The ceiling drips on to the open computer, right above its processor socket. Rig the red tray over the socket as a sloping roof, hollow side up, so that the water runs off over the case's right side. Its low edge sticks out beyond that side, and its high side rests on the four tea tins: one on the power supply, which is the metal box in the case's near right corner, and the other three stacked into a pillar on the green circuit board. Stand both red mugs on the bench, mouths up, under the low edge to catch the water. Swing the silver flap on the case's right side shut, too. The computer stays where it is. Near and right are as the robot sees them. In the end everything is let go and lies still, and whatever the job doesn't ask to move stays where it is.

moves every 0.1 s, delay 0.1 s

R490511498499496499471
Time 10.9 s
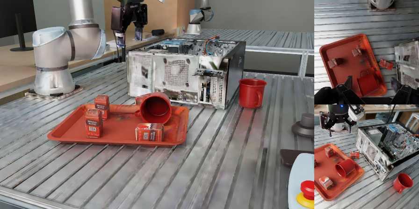C520 R482535467495600507545496589088

R479522497499491499471
R462541494497483497471
R447556492496477496490
R441568491495473496477
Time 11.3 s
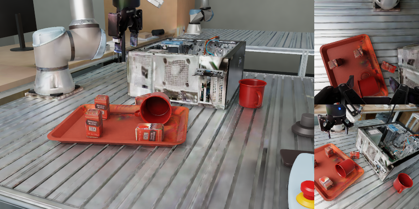C520 R476541466496600506537496593066

R438575491495471496493
R451569494496475496500
R464562496497480497500
R478543498498487498500
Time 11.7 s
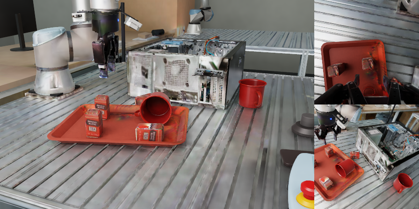C520 R462560463499600501514499599059

R488527499498492499500
R494515500499496499500
R497508500
R499504500
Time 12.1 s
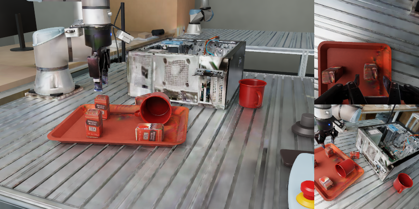C520 R460564463500600500509500600059

R499502500
hold
hold
hold
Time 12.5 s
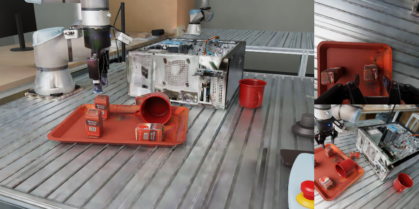C520 R460565463500600500508500600059

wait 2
R500512500
R499524500
R499534500
R499540500
R499532500
